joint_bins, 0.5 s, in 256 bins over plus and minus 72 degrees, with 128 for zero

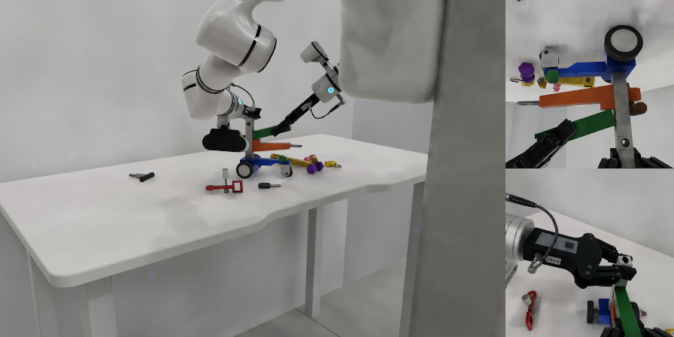R joints -8 122 -130 -110 -178 -49 -177, 350 -25 120, 63 39 -67, 55 -83 3, 18. L joints -15 -111 111 60 -125 -42 290, 411 14 155, 51 -82 -26, 85 53 0, 18. Camera -465 763 318, 73 -63 -26, -65 -76 0

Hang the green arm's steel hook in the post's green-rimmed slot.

124 125 126 132 130 141 126 0 128 128 128 128 128 128 128 0
